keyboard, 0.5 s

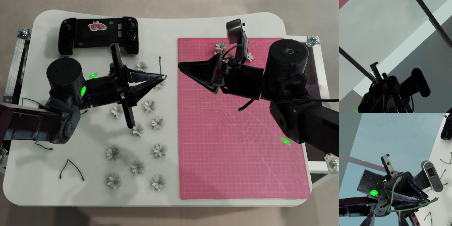R 37 590 366, -94 14 31, 23 93 29, 22. L -11 647 378, 96 5 29, -18 -67 72, 3. Camera 845, 1 91 42, 100 -1 0

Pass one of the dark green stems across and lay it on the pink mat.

R> f2 x1 L> d1 x3
